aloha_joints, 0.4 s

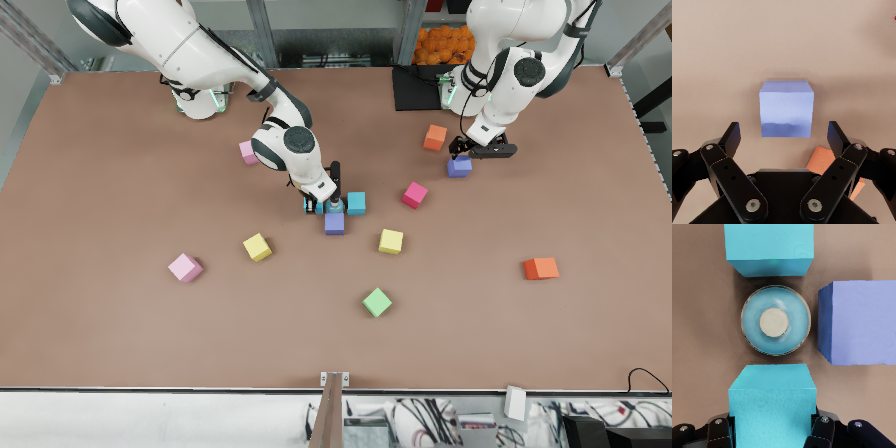R joints 24 36 24 -106 -21 138 -32, 443 -64 49, 0 0 -100, 100 1 0, 54. L joints -14 -18 0 -173 2 156 -16, 297 455 86, 1 0 -100, 1 -100 0, 88. Camera 830 28 935, -33 -2 -94, 0 100 -2
[-0.246, -0.310, -0.003, -3.026, 0.032, 2.725, -0.284, 1.00, 0.416, 0.626, 0.412, -1.854, -0.361, 2.416, -0.552, 0.61]

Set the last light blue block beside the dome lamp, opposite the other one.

[-0.246, -0.310, -0.001, -3.025, 0.032, 2.723, -0.284, 1.00, 0.414, 0.621, 0.414, -1.857, -0.361, 2.410, -0.552, 0.15]
